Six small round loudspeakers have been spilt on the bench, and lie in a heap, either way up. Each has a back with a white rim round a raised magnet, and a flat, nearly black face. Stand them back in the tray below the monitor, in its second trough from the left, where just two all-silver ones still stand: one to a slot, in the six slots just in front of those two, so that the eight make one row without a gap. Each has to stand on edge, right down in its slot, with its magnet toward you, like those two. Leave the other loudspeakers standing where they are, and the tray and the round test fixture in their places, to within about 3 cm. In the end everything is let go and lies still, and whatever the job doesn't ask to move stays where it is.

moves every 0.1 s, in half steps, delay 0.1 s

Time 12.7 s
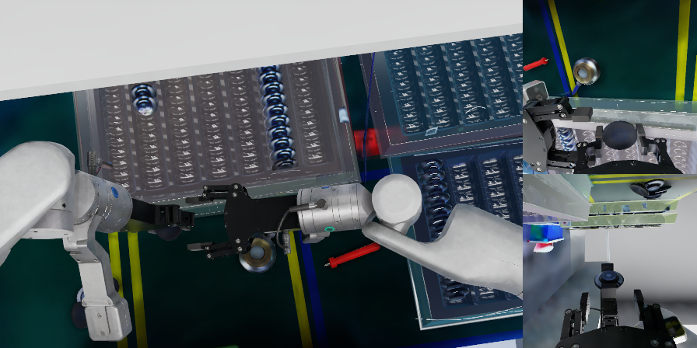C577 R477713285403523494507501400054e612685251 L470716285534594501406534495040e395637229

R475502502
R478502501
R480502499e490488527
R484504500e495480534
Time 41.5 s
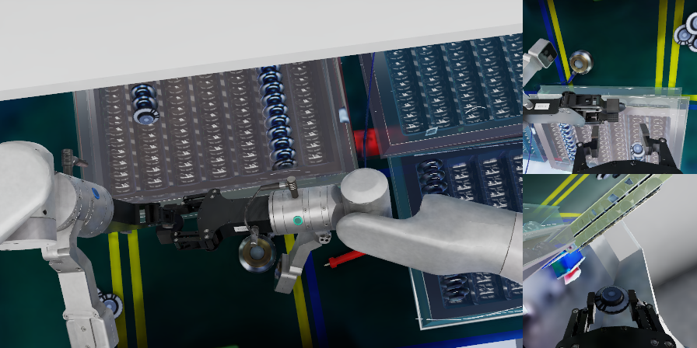C577 R469715286402521494491438422039e607680263 L464701283524597506404525491049e394620225

R499502496406520494490 L499484492505498505500
R499502496406520496490 L501488490505496505500
R498506498406522496490 L503492492505496507500
R499508496406520494490 L505496491503498507500
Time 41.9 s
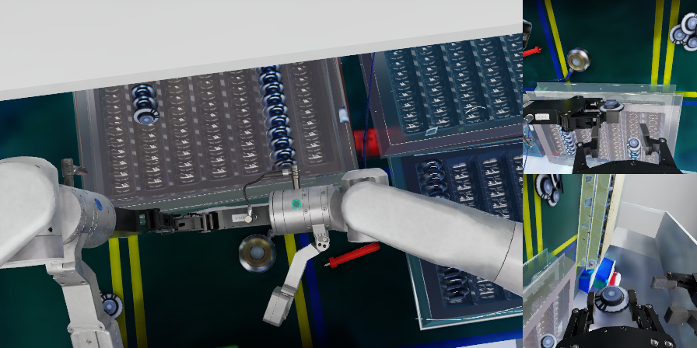C577 R469714286402521495480402493039e606685258 L464699281519598510403521489049e394619224

R497506495412518495490 L509500493503500505500
R499504496446512496490e493516481 L507502495
R499506496462508496490e494514483 L507504497502500502500
R497504495454510497490 L507506497502498502500
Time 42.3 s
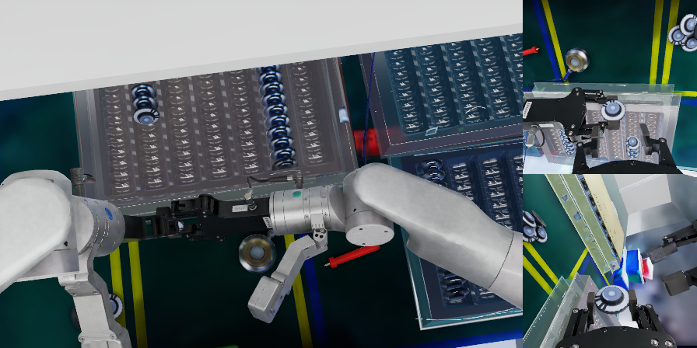C577 R469714286402521495479409537039e605688254 L466699280517598512402519489049e394618224

R496504497450510496490 L509508493501498504500
R499504496452508495490 L507510493e506482511
R499504496474504496490 L505506495e505484505
R499502496494502499490
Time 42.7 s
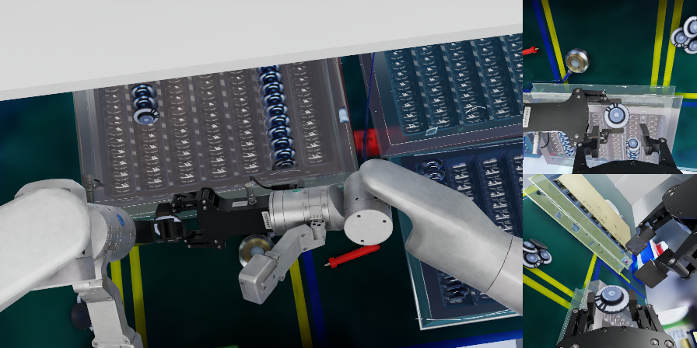C577 R469715286402521495480426565039e604690252 L467700279516598513402517488049e395617226

R497502495
R499504496
R499504496
R499502496
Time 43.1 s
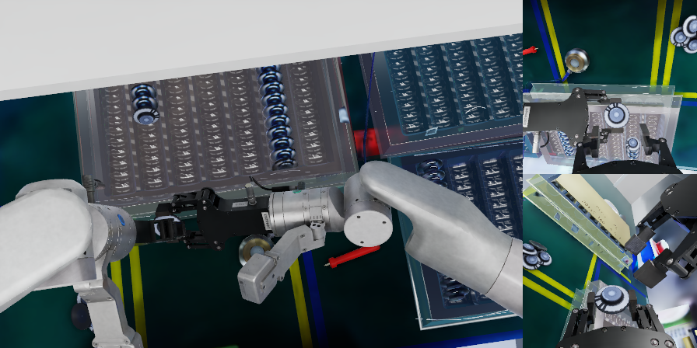C577 R469714286402521496481427565039e604690252 L467700279515598513402517488049e395616226

R499502496
hold
hold
hold
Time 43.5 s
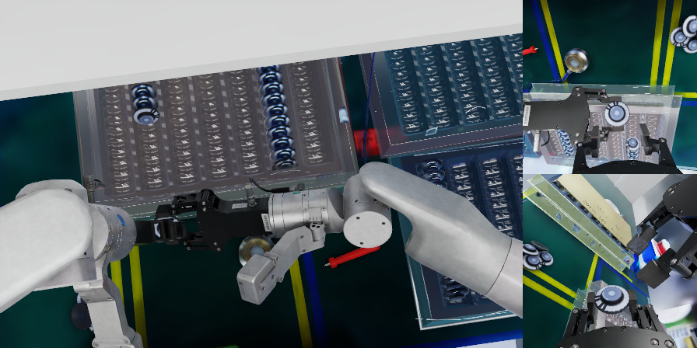C577 R469715285402521495481427566039e604690252 L467700279515598513402517488049e396616227

hold
L504522503500494500492
L505538505498490500492
L506534499496494499484
L504528503498496500488
L503526505498498500493
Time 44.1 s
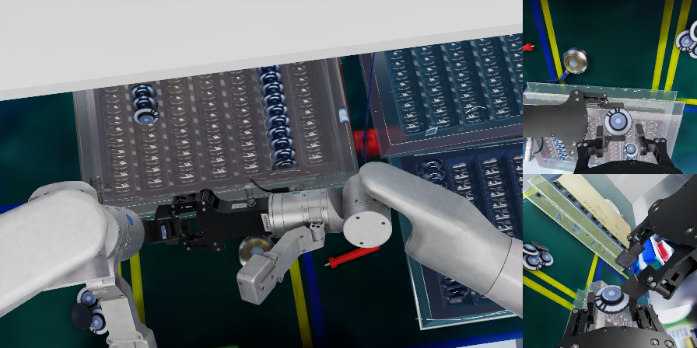C577 R469715285402521495481427566039e604690252 L468705280515598513403517483035e396617230

L502524502
L500518502500498502500
L500514500
L502514500
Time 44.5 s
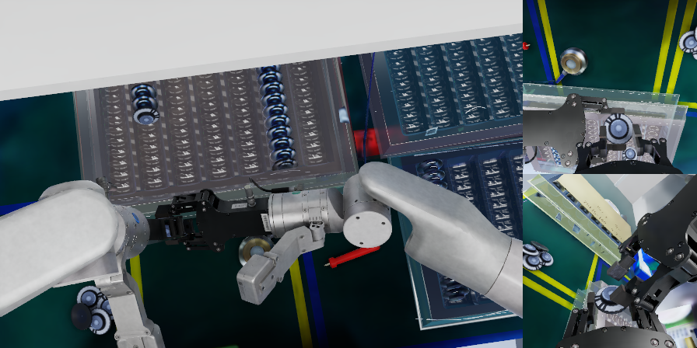C577 R469715285402521495481427566039e604690252 L469709281514598513403516481031e397617232

L502514500
L502514502
L502514502
L500512500
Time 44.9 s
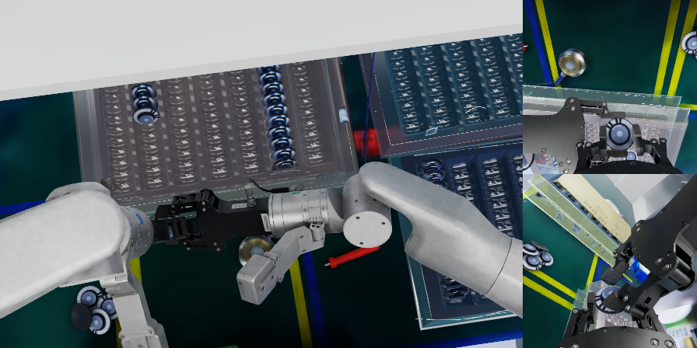C577 R469715285402521495481427566039e604690252 L469712281514598513403516482031e398618234

L500508500
hold
hold
hold
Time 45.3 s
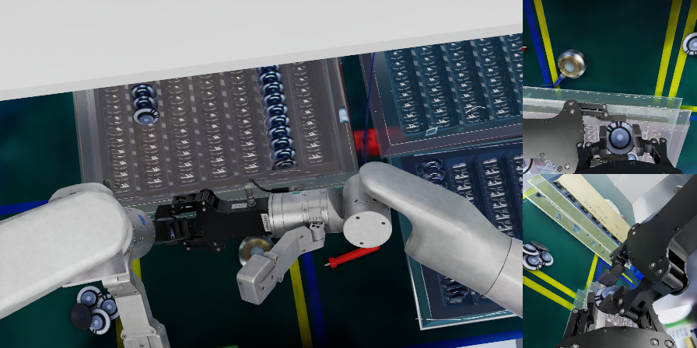C577 R469715285402521495481427566039e604690252 L469713281514598513403516482031e398618234

L500502502500500498492
L500500500500500500492
L498500500500500500484
L500500500500500500485
L500500500500500500486
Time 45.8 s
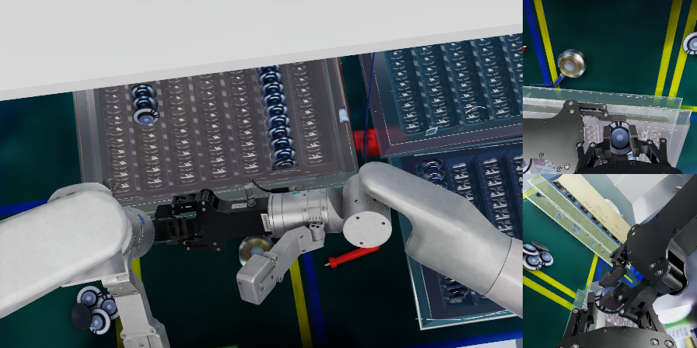C577 R469715285402521495481427566039e604690252 L469713281514598513403516482022e398618234

L500500500500500500492
L500500500500500500492
L500500500500500500492
hold
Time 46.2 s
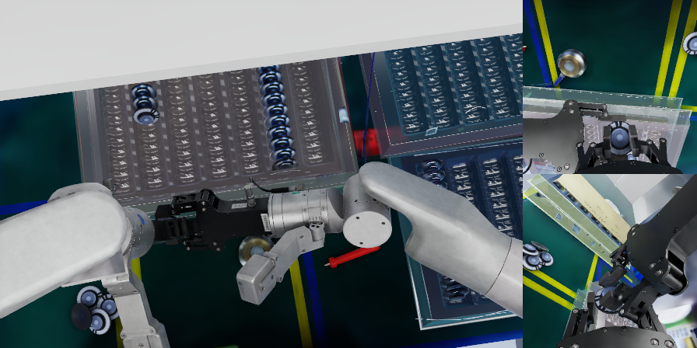C577 R469715285402521495481427566039e604690252 L469713281514598513403516482022e398618234

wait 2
R502500500500498500515
R504500501500498500515
R532494503500500500511 L492502499
R560486503 L486502500
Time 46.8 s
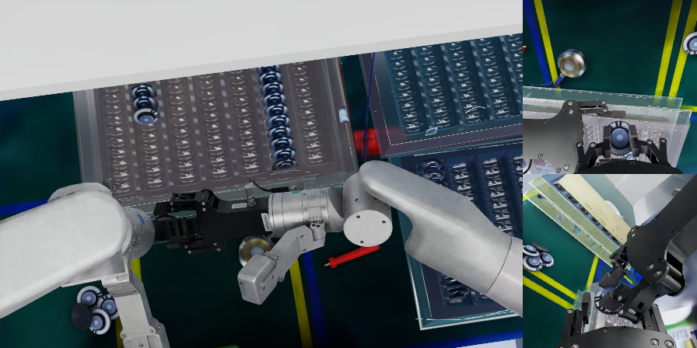C577 R470714285402521494481427566051e605689252 L469713281514598513403516482022e398618234

R552492504 L488502500
R552492502501500496500 L484504526502500500490
R563484499 L476510551506500503490
R554488502 L479510543506498503490e502512510
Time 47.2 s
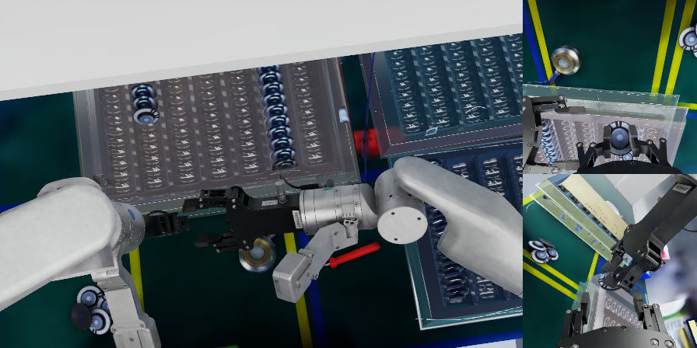C577 R481711286402521494480427566053e614684250 L466714284514598514403516482022e397619233

R555488500499500496500 L485514544509500505490e504516515
R563480497 L485518558513500508490
R557486500501500496500 L489516549511500508490
R528498500 L490518551513500508490
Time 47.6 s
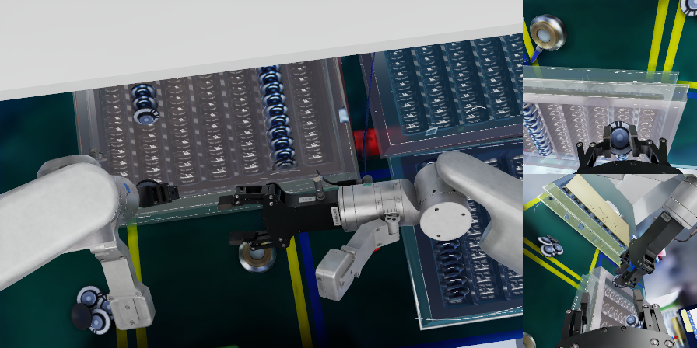C577 R492707286403523494479428566053e622678247 L462717295509597521402513483022e399621237

R508500499e504502488 L489522561517500511490
Re500506490 L490522553515500510490
L492524553515500508490e512522526
L491524557517500511490e514526528
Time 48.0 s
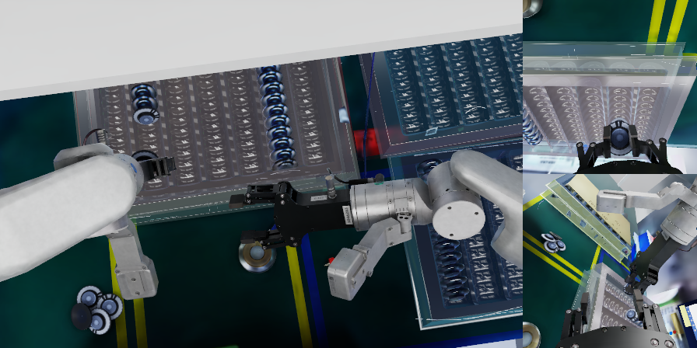C577 R494706286403524494478428566053e624677246 L459721307502594533402508484022e402622243

L494522552515500508490
L497514530509500505490
L496510524507500505490
L496512528507500505490
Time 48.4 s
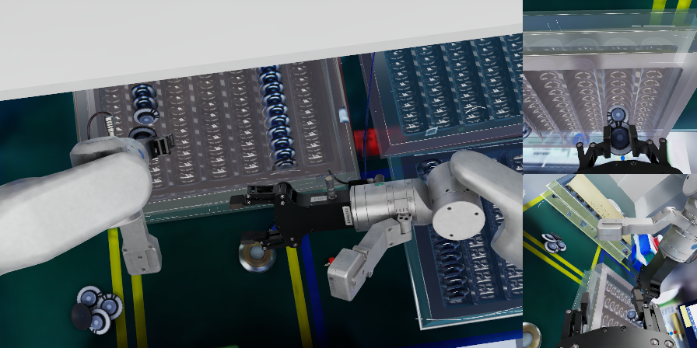C577 R494706286403524494478428566053e624677246 L458724316497591542401504484022e404626248

L496512526507500505490
L497510520506500503490
L498508516504500503490
L498506516504500503490
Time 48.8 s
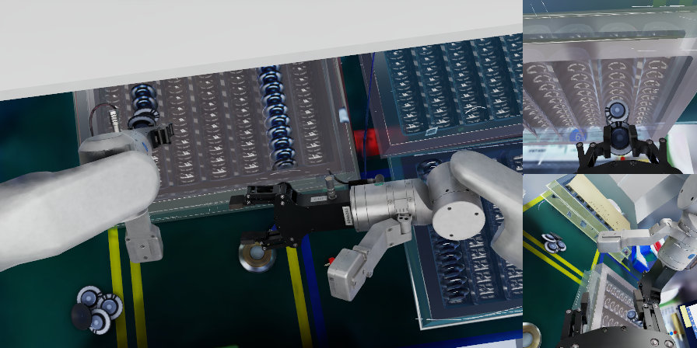C577 R494706286403524494478428566053e624677246 L457726321494589546401502484022e406627250

L498506512504502503490
L499504510
L499504510504500503490
L498504512
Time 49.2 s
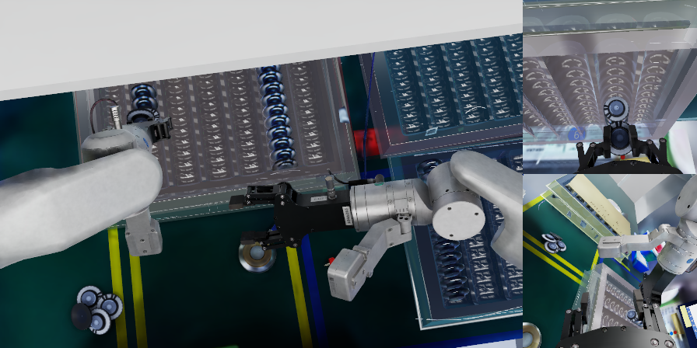C577 R494706286403524494478428566053e624677246 L457727324493587548401500485022e407628252

L499506506
L499502504
hold
hold
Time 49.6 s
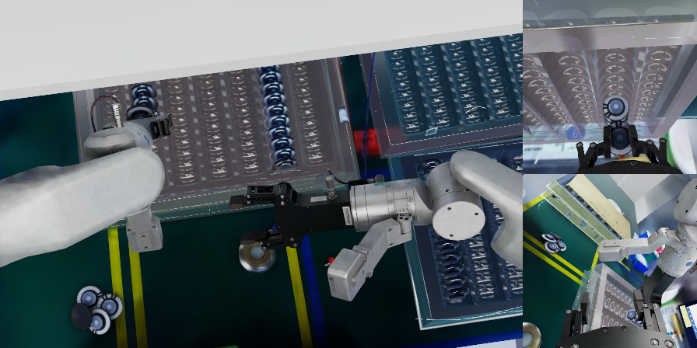C577 R494706286403524494478428566053e624677246 L456727325492587549401500484022e407629253

hold
L503516496508500501490
L503528494514500502490
L504534484510500501490
L503526490506500501490
L503520492504500501490
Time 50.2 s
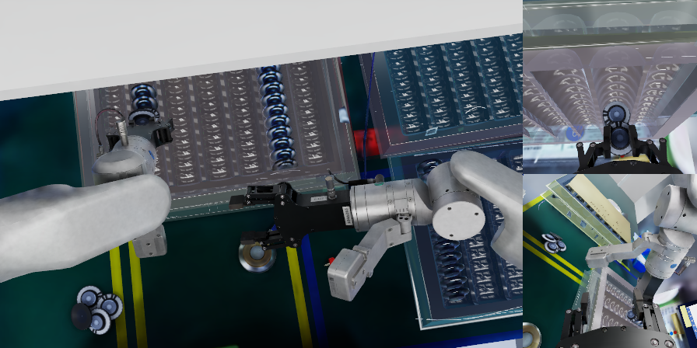C577 R494706286403524494478428566053e624677246 L456732325491582556401500484022e408632253

L503516494504500501490
L501514494504500501490
L501514494
L503514496502500500490
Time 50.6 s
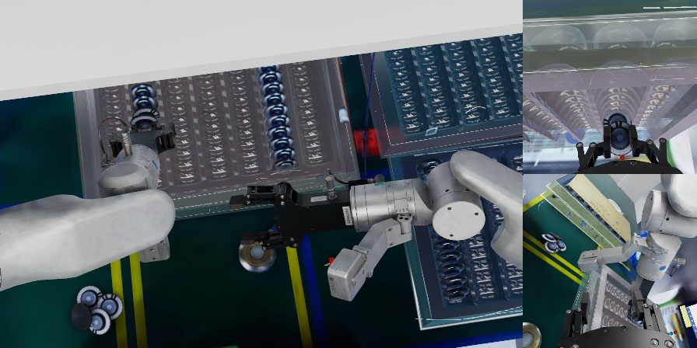C577 R494706286403524494478428566053e624677246 L456735324490581558401500484022e408634253

L502512498504500501490e498522498
L501510496e497520495
L499506496
hold
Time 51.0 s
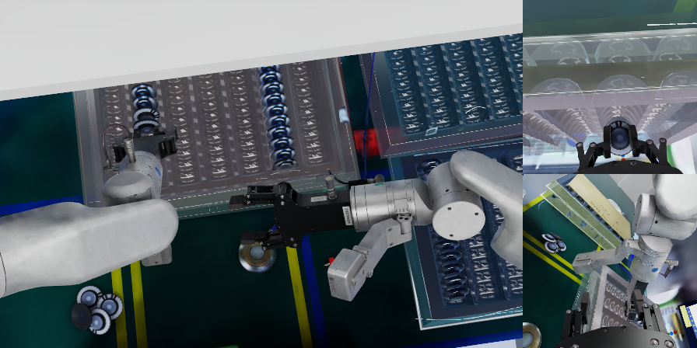C577 R494706286403524494478428566053e624677246 L457737323490580560401500484022e408637253

hold
hold
L498500502502498500514
L500500500502498500511
L500500498500500500507
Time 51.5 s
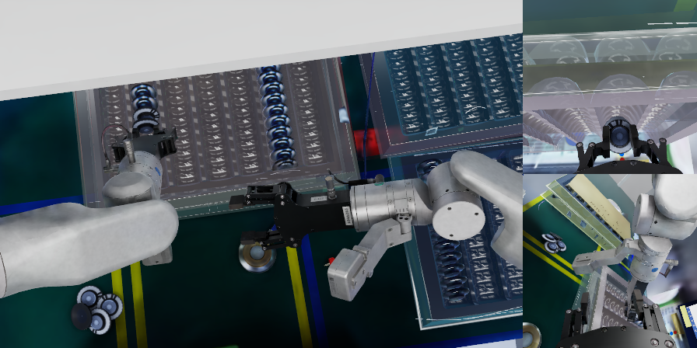C577 R494706286403524494478428566053e624677246 L457737323490579560401500483028e408637253

hold
hold
hold
L500484500484500498500
L500468498468500495500
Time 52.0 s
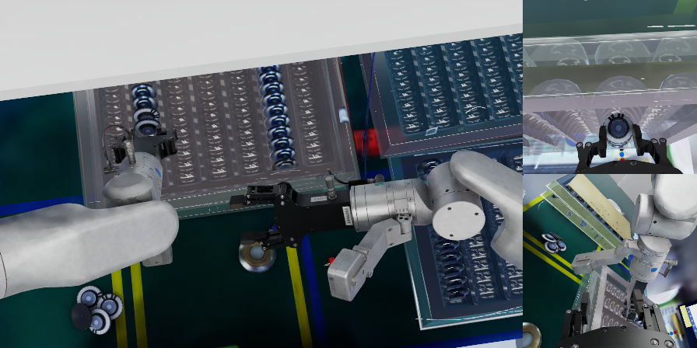C577 R494706286403524494478428566053e624677246 L457737322490581557401500484032e408636253

L498450512468500495500
L498454512468500495500
L498470512482500497500
L498486512
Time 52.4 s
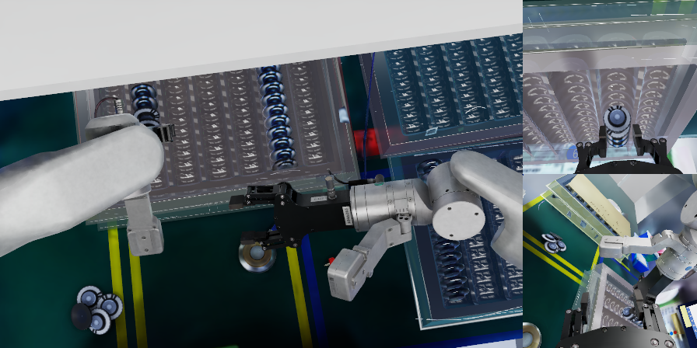C577 R494706286403524494478428566053e624677246 L457730322494593537401499484032e408630254

hold
hold
hold
L488500474497488493515
L476500446494478487515
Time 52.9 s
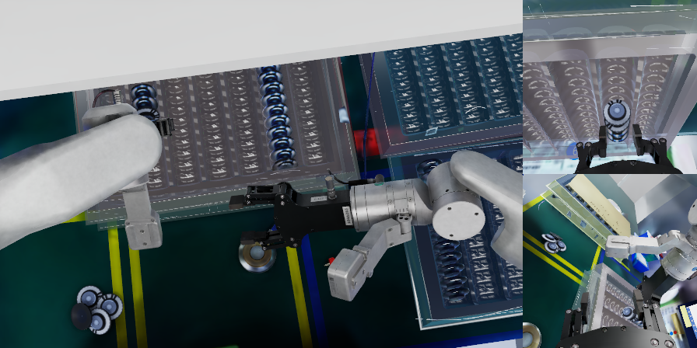C577 R494706286403524494478428566053e624677246 L457729322494593536402500483034e408629253

L474498447494480487510
L476496448494480487500
L472496441492476487500
L475498450494480489500
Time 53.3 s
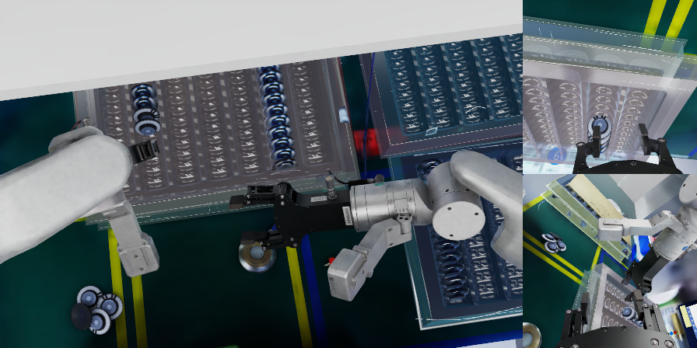C577 R494706286403524494478428566053e624677246 L452729311498595530406508467046e401629244

L475498450494480487500
L473498439492474485500
L475498450494478489500
L476500448494478489500e478514434
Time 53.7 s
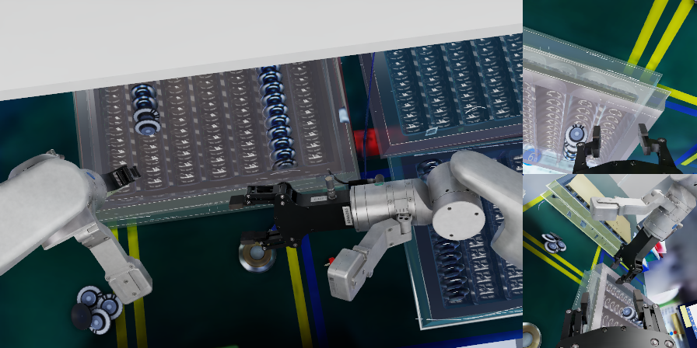C577 R494706286403524494478428566053e624677246 L446729300502597525413515452046e395630232

L473500439492474485500e478516420
L479504452494480487500
L484506461494478487500
L483508453491472482500
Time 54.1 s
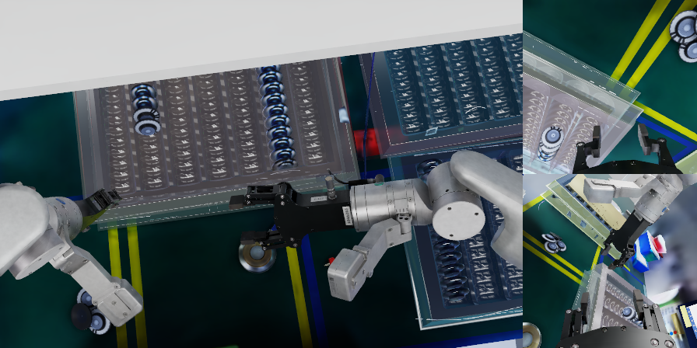C577 R494706286403524494478428566053e624677246 L442729290508597521424519438046e392632219

L479510452489468482500
L480514457489468482500
L484516461489468480500
L481516463489466482500
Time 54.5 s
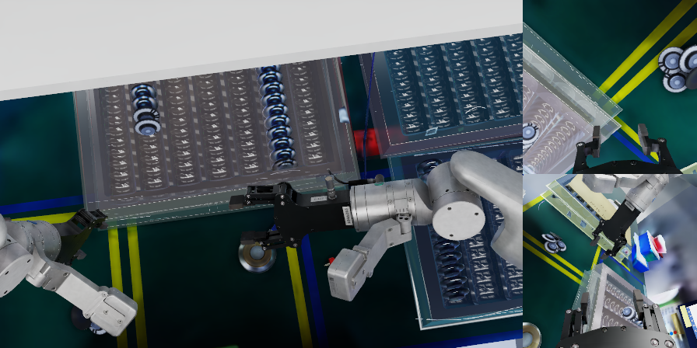C577 R494706286403524494478428566053e624677246 L439730281517597517442523422046e391633209

L479516464491466482500
L481516463491466482500
L480516461489466482500
L481516463489468482500
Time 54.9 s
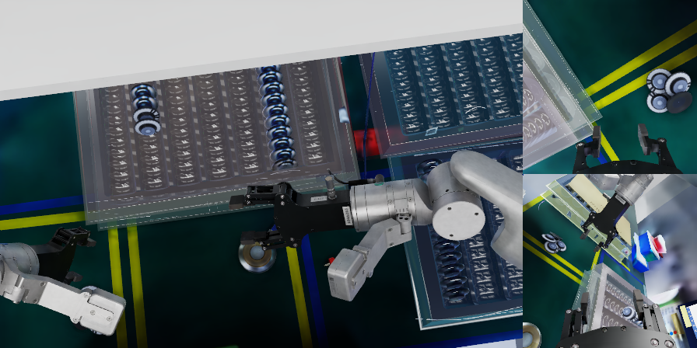C577 R494706286403524494478428566053e624677246 L436733274527595515466524409046e391633200

L481516463489468482500
L482516461489468482500
L482516461489468482500
L482516461489466480500
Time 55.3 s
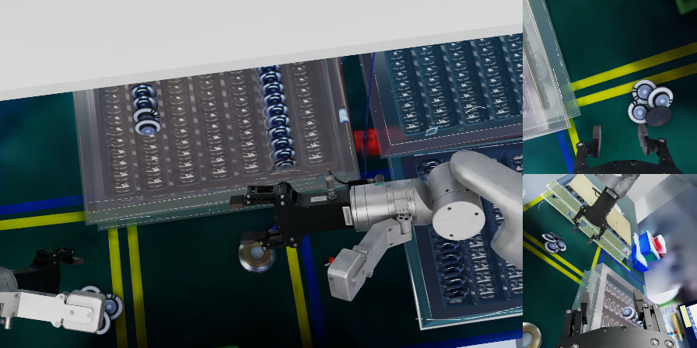C577 R494706286403524494478428566053e624677246 L432736266537592515495518402046e392633191

L481516463489466480500
L480518461489468482500
L487512476493482491500
L489510478493484493500
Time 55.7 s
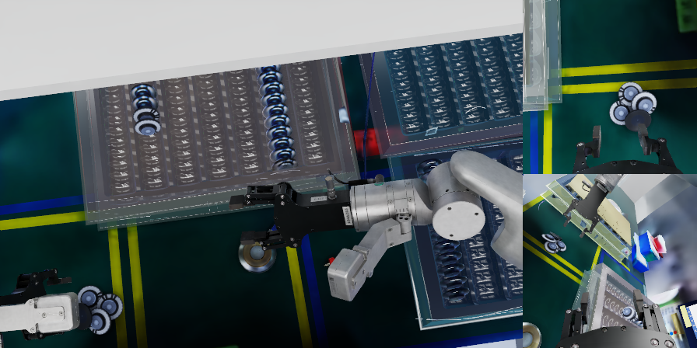C577 R494706286403524494478428566053e624677246 L429738260545588517515512402046e393633186

L491508478494480489500
L486512474494480489500e503488490
L493508483495488493500e500488500
L493508483495490495500
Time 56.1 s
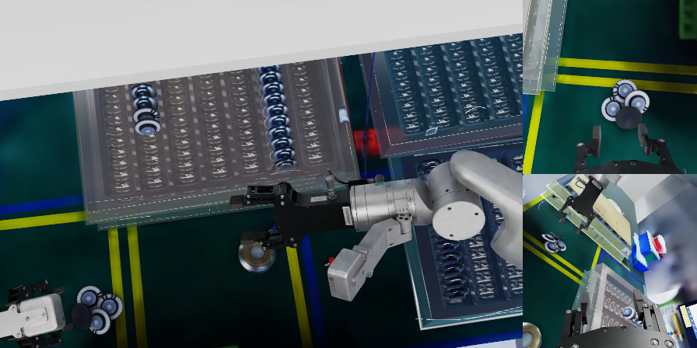C577 R494706286403524494478428566053e624677246 L428740257549585520528507404046e394632184

L496506487497490495500
L492506485497490495500
L494506485495490493500
L494506487495490493500
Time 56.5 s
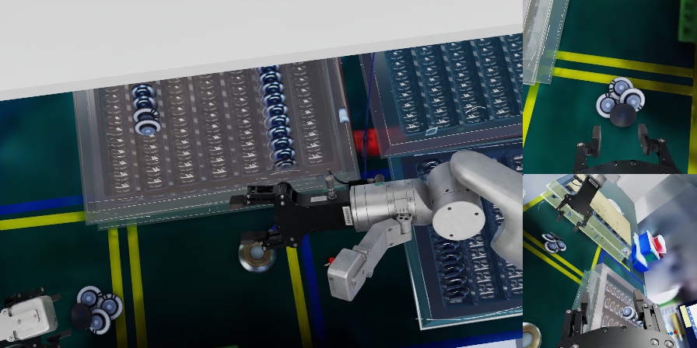C577 R494706286403524494478428566053e624677246 L427740255551584521534503406046e394631183

L494506485497490495500
L496506487496492497500
L497504491
L499502496
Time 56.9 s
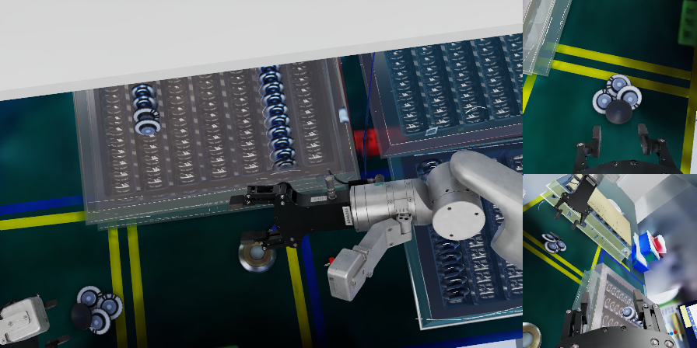C577 R494706286403524494478428566053e624677246 L426741253552582522540500408046e394631183

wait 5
L512516504500508500500
L519528507500514500500
L519522507500512500500
L514520504500506500500
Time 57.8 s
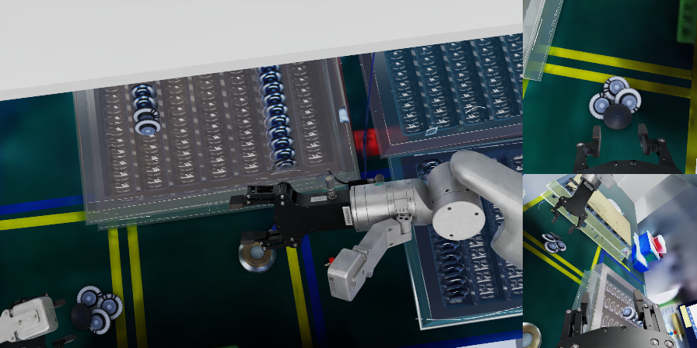C577 R494706286403524494478428566053e624677246 L428745253553583519535499406046e393632187

L514520504500506500500
L514518504
L508512503
L506508501
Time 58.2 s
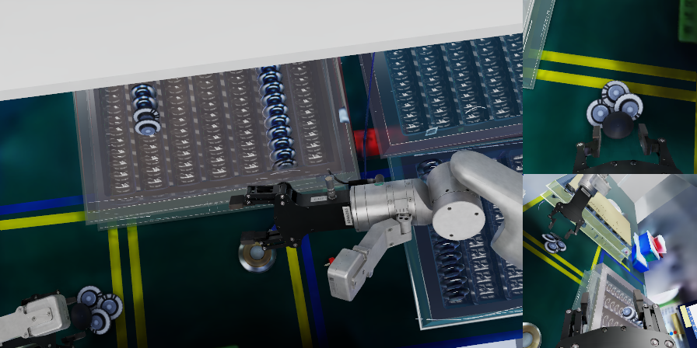C577 R494706286403524494478428566053e624677246 L430748254553583518532499405046e392633192

L508508503
L510510503
L508510503
L508510503
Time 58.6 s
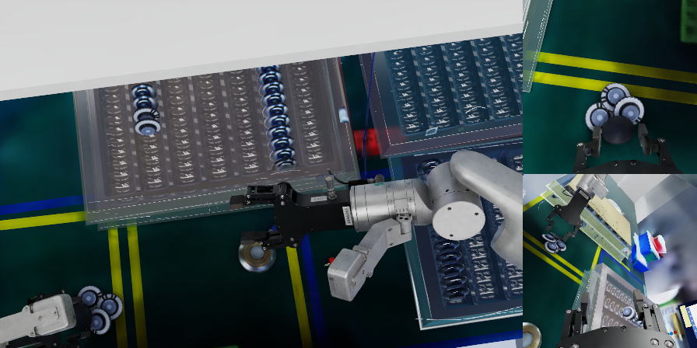C577 R494706286403524494478428566053e624677246 L432750255553583518532499405046e392633194

L506508503
L502504500
hold
hold
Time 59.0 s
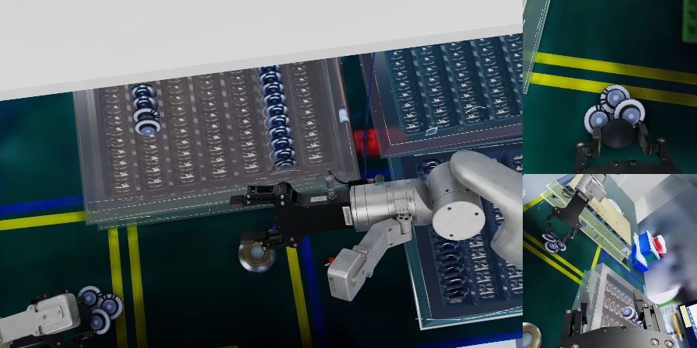C577 R494706286403524494478428566053e624677246 L432751255553583517532499405046e391634195

hold
L502500502502500498492
L502500502502500498492
L500500500500500500484
L500500500500500500484
L500500500500500500484
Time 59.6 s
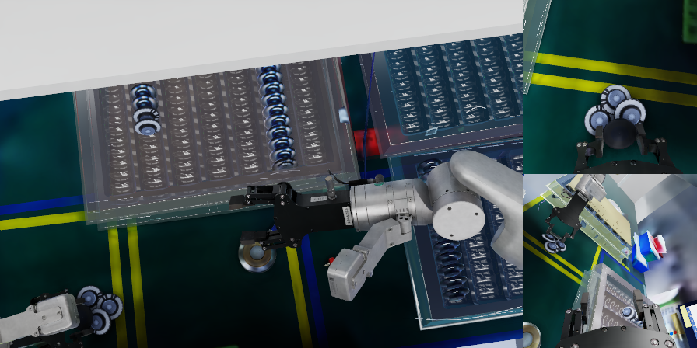C577 R494706286403524494478428566053e624677246 L432751255554582518532500405040e391634195

L500500500500502500492
L500500500500502500492
L500500500500500500492
hold
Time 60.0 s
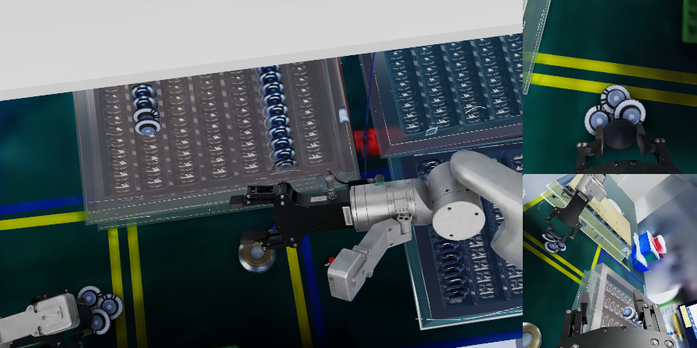C577 R494706286403524494478428566053e624677246 L432751255554582518532499405040e391634195

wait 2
L502474502502504500490
L505450505502506502490
L509444518508512503490
L515452522512520504490
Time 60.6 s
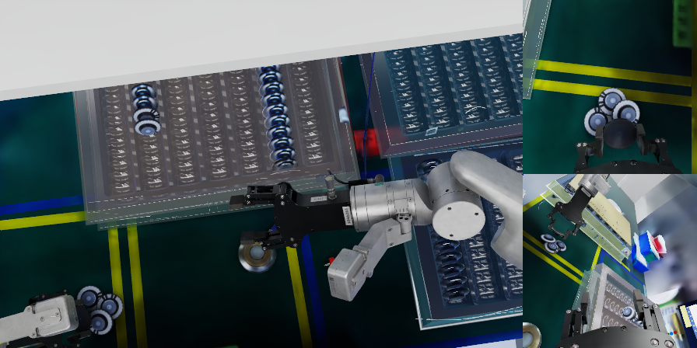C577 R494706286403524494478428566053e624677246 L433746255554583516528500404040e392633191

L518464525514526504490
L522470528513532506490
L526474530513534506490
L529474533516534504490
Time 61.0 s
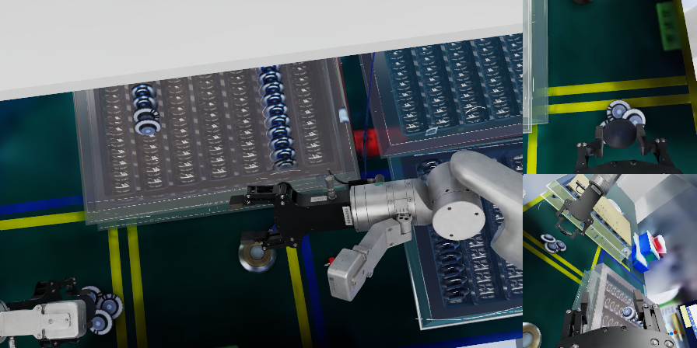C577 R494706286403524494478428566053e624677246 L437739259553584512508509401040e392633191

L528476529515536506490
L528476529515536506490
R474512500 L528476531515536506490
R447522502 L526476528513536506490
